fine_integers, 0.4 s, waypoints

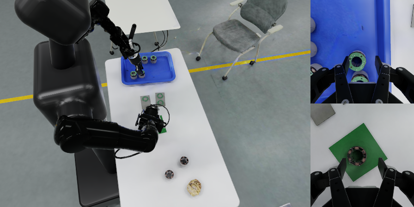R 311 -8 68, 20 29 -94, 82 -57 0, 66. L 321 401 70, 29 -6 -96, -19 -98 0, 56. Camera 169 -536 1146, 14 52 -84, 97 -25 0
31121,-845,6785,-26051,-13600,-4689,6643,32092,40145,7014,30651,-2941,4630,5594

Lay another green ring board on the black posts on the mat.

34062,-13768,7763,-27554,-10937,-5055,6768,30800,28464,6071,28757,-9951,3750,5512
